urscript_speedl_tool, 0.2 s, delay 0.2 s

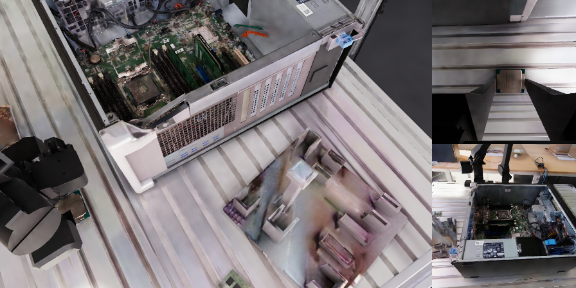R -237 529 156, 17 98 11, 50 1 -87, 50. Camera 554, 0 89 45, 100 0 0

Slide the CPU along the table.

speedl(in_tool([-0.027, -0.019, -0.003, -0.27, 0.01, 1.23]), a=5)
rq_move(121)
